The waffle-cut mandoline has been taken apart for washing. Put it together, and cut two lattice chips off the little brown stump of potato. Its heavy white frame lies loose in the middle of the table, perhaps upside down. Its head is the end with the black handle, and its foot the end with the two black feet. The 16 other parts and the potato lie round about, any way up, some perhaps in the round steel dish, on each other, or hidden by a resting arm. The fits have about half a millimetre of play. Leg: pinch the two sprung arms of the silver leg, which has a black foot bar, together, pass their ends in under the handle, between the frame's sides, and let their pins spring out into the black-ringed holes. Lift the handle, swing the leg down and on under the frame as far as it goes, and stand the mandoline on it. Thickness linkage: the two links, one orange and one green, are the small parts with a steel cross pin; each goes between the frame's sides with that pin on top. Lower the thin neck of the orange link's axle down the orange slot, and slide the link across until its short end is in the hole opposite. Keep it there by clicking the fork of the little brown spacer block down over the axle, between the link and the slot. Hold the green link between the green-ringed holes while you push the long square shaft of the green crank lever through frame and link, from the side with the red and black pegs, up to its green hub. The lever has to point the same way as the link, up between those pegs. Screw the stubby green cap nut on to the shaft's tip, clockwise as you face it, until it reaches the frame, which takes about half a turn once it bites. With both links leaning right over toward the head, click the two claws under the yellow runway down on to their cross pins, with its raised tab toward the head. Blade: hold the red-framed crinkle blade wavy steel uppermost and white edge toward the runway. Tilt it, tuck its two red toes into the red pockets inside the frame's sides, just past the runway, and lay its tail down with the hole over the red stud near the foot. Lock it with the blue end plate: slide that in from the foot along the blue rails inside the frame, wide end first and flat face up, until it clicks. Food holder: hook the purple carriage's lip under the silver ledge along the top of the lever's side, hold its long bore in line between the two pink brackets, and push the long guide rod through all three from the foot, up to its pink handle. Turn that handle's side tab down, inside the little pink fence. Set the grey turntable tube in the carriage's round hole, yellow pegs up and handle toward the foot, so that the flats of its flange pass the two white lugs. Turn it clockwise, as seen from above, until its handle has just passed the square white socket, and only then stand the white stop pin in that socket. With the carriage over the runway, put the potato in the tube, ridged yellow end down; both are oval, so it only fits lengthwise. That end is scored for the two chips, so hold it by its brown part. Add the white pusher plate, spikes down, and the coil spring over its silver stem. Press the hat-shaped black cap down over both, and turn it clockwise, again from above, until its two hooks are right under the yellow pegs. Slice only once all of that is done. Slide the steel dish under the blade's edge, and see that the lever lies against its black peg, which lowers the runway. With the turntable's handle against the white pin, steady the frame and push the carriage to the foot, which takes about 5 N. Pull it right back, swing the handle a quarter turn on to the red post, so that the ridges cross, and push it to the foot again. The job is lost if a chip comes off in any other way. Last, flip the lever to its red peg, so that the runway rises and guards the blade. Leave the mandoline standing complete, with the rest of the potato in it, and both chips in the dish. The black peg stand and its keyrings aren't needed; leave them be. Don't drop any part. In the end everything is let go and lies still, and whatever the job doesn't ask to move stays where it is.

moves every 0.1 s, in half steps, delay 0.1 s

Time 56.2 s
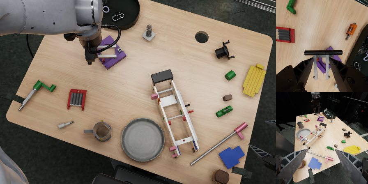C573 R579686277442565550566501575078e613590190 L467718350500600499500501600042e428599308

R503496503 L549500508500536502490
R503496503 L549502508500536500490
R503496503 L545504508500536500490
R503496503 L546504506500536500490
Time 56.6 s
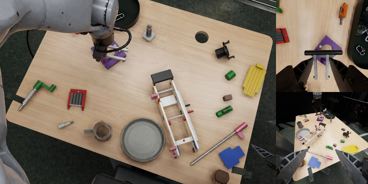C573 R580686277443565550566501575078e613590189 L477718351499600499530501595042e438599311

R503496503 L546504506500536502490
L546506504500536502490
L548508504500536500490
L546510502500536500490
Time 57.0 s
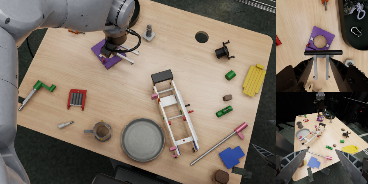C573 R581685277443565550566500575078e613590189 L486719352499600500552501586042e446600312

L545510500500536500490
L545512500500536502490
L545514500500536502490
L547514498500536500490
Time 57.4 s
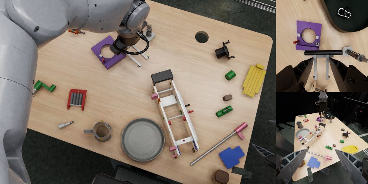C573 R581685277443565550566500575078e613590189 L495721353498600500573501569042e455603311

L546516494500536500490
L546518494500536502490
L551520489500536500490
L548520487500532500490
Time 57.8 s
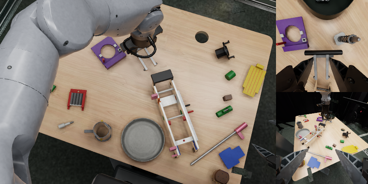C573 R581685277443565550566500575078e613590189 L505724352498600501589501546042e465607309

L531516491500520500490
L522514487500510500490e530506489
L516514482500506500490e527498492
L515510484500508502490
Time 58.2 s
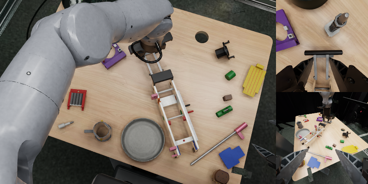C573 R581685277443565550566500575078e613590189 L511727349498600500594501535042e472610306

L512506489500506500490
L512506489
L508508488500504500490
L508508488
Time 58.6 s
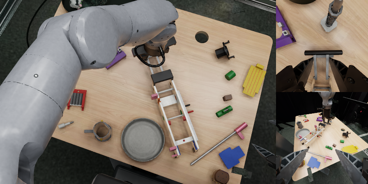C573 R581685277443565550566500575078e613590189 L513728347498600501595502531042e474610305

L508508490
L508506490500504500490
L508506492
L507504494
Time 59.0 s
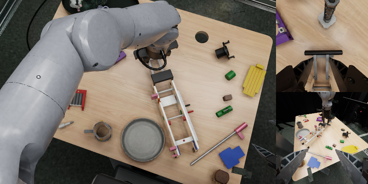C573 R581685277443565550566500575078e613590189 L515730345497600501596502529042e475611305

L503502495
hold
hold
hold
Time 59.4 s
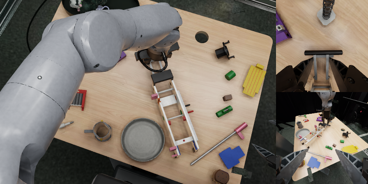C573 R581685277443565550566500575078e613590189 L515730344497600500596502528042e476611305

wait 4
L503500493
L503500487
L504498483
L504498483
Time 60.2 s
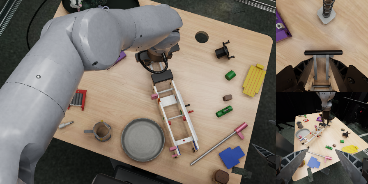C573 R581685277443565550566500575078e613590189 L515730342498600501596502529042e476610305

L506498488
L504498491
L504498491
L506498488e512490499
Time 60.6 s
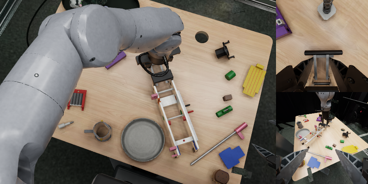C573 R581685277443565550566500575078e613590189 L516730340497600501596502528042e475608306

L506498490e512492497
L501498496
L503500493
L503500493
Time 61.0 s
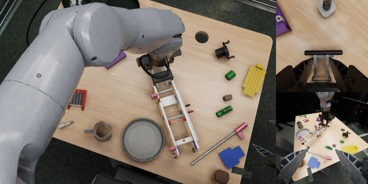C573 R581685277443565550566500575078e613590189 L517729339498600501596502529042e476606306

L503500493
L503500495
hold
hold
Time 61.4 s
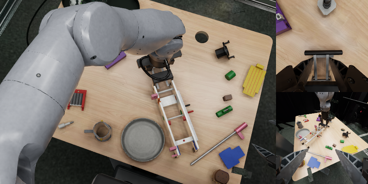C573 R581685277443565550566500575078e613590189 L517729338498600501596502529042e476606306

hold
L502498500
L502498500500502502490
hold
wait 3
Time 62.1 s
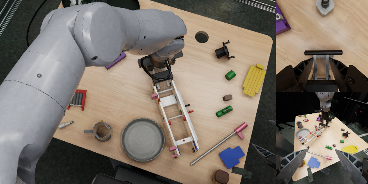C573 R581685277443565550566500575078e613590189 L517729338497600501596502528042e477606306

hold
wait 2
L498500500502500502490
L498500500503500503490
hold
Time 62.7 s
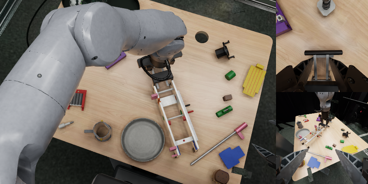C573 R581685277443565550566500575078e613590189 L517729338496600502596503528042e477606306

hold
hold
hold
L500500500502500500522
L500500500500500500522
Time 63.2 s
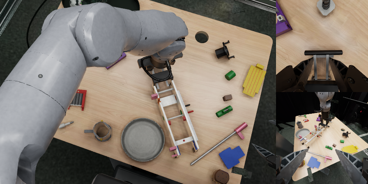C573 R581685277443565550566500575078e613590189 L517729338495600503596504528043e477606306

L500500500500500500518
hold
L501502496
L501500496
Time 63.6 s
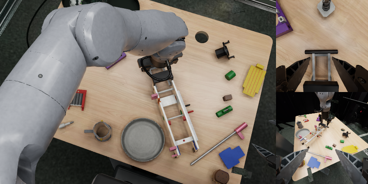C573 R581685277443565550566500575078e613590189 L517729338495600503596504528062e477606306

hold
hold
hold
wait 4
R514488509498502498466 L502488500
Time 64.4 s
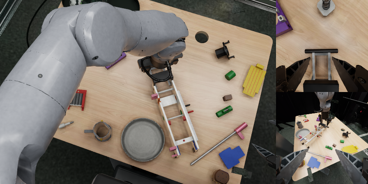C573 R581685277443565550566500575078e613590189 L517729338495600503596504528062e477604306

R528474516495504495466 L502476500
R528494541494506491480 L504468499498500498516
R513520559492508492500 L503466495498500498516
R501534567492506492500 L503466493498500498508
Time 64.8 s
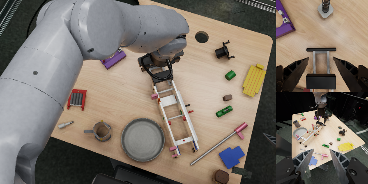C573 R586684282448570549569501572045e613590191 L517725337496600502596504528073e476601307

R497520544497502495500 L503478495
R495522542497502497500 L504474491496498499500
R501536551492506494500 L506462480491498496500
R496540562492506494500 L510454479490498494500
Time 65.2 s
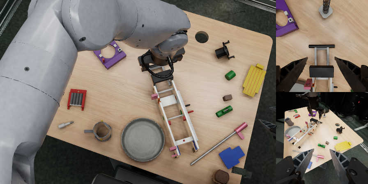C573 R587690292453574548572501569045e614595200 L518719335497600499596503529077e475596309

R493522543 L506470488495500497500
R493524541497502497500 L507484484495500495500
R499538551494506493500 L506488474492500494500
R493544561492506494500 L508486474490500492500
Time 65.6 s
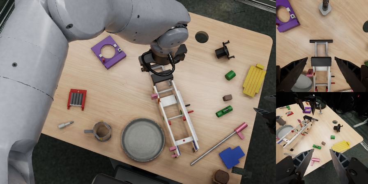C573 R587697301458578547575501566045e615599209 L519714332500600495596501529077e472591310

R490528539495502497500 L509492484493502495500
R490528537495502495500 L503496495
R496542548494504493500
R488546558495504495500e477544561
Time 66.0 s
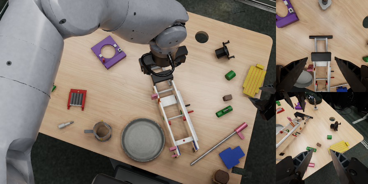C573 R587704312463582544577500564045e612605221 L520712329503600491596500529077e470590311

R489532535495502497500e484532536
R487534532495502497500
R493546541493504495500
R486546548495504495500
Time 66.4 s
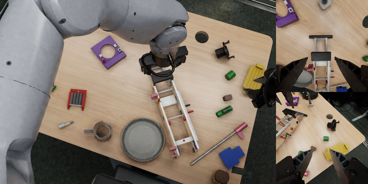C573 R587711319467584543579500561045e609610229 L520712329503600491596500529077e470590311

R485534534
R485532524498500498500
R488532519
R485528516
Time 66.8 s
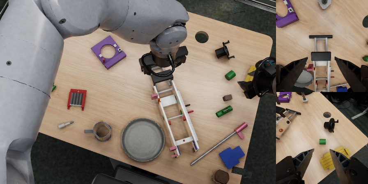C573 R585717327470586542580499560045e604615237 L520712329503600491596500528077e470590311

R488524509498500500500
R491522506
R491518504
R493516504
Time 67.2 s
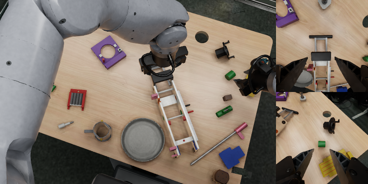C573 R584721329470586542580499560045e600618241 L520712329503600491596500528077e470590311

R492514502498500498500
R494514501
R495514503
R494514501
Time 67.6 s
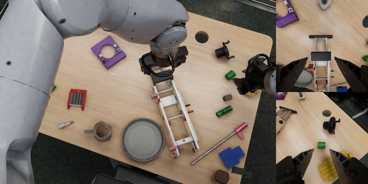C573 R583723331471586541580499559045e598619243 L520712329503600491596500528077e470590311

R494510499
R495506497
R497504497
R497504495
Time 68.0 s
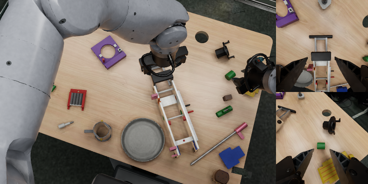C573 R583724331471586541580499560045e597620244 L520712329503600491596500528077e470590311

R497504495
R497504497
R497504497
R497504497
R497504497
R497504497
R497504497
R497504497
R497504497
R500502498
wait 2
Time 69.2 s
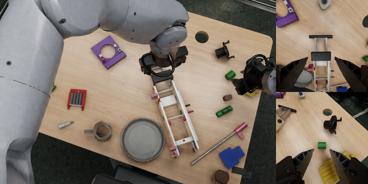C573 R583725331471587541580499560045e597620244 L520712329503600491596500528077e470590311

hold
L500514500
L502524498
L501522496502498500500
L499518496
L498518498
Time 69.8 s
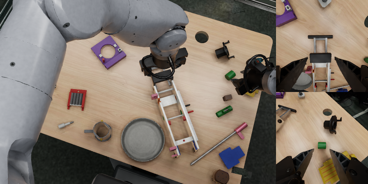C573 R583725331471587541580499560045e597620244 L520715329503600492596499529077e471592310

L498520498
L500516498
L500512498
L500512498
